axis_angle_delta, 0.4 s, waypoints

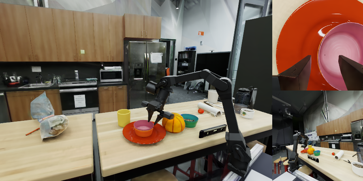R 370 174 97, 10 37 -92, 95 23 20, 35. Camera -121 651 444, 78 -58 -24, -60 -80 0

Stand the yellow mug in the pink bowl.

position: 6.4 1.8 2.0; rotation: 0.33 -0.07 -0.94 25.1
